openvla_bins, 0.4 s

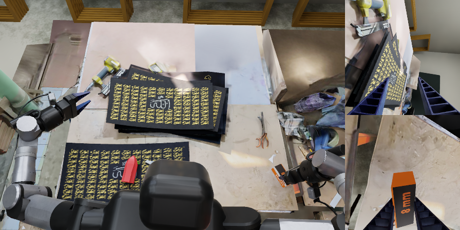R 489 271 1057, -15 42 90, -90 31 -29, 33. L -385 -82 1095, 58 -54 61, 21 -62 -75, 56. Camera 1156, 0 -43 -90

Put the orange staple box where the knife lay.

75 146 150 124 101 104 0 128 128 128 128 128 128 140
